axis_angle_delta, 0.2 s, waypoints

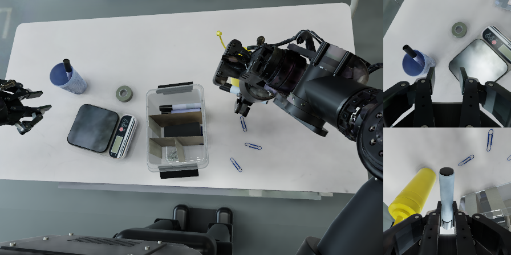R 424 -195 181, 24 23 -94, -92 36 -14, 18. L 375 310 237, 47 -22 -86, -78 -55 -29, 38. Camera 161 -193 851, 24 17 -95, 7 -98 -16

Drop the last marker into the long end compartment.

right position: 0.0 3.0 0.2; rotation: 0.24 -0.08 0.97 4.5; gripper: 0.0
left position: 0.0 0.0 0.0; rotation: 0.72 -0.67 0.20 0.1; gripper: 3.9
